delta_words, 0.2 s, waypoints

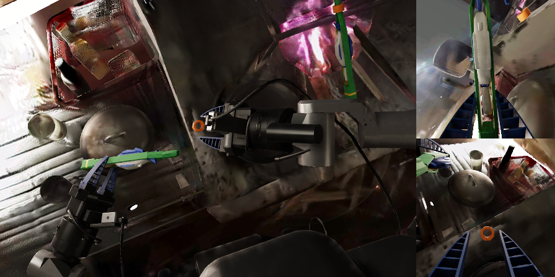R -6 837 202, -74 64 19, 12 -15 98, 47. L -242 869 121, 38 -3 92, 48 86 -17, 28. Camera 1001, 0 98 20, 100 0 0

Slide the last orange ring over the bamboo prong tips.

R right 11 down 7 away 6 cw 1 tipleft 2 open 1 L left 5 up 13 away 32 tipnear 12 cw 6 tipright 3 close 28
